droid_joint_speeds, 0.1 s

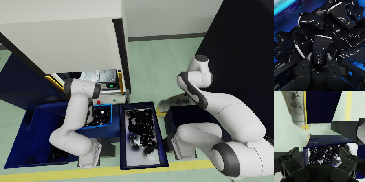R joints -1 -40 1 -155 0 113 46, 324 -387 295, -4 0 -100, -100 2 4, 85. L joints -23 55 28 -143 -131 137 119, 304 476 -164, 24 -19 -95, -61 -79 0, 29. Camera -121 -18 1128, 49 -1 -87, -7 -100 -2

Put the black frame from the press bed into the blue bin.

[0.00, 0.00, 0.00, 0.00, 0.00, 0.00, 0.00, 0.00, 0.00, -0.03, 0.00, -0.01, 0.04, 0.01, -0.03, 0.92]
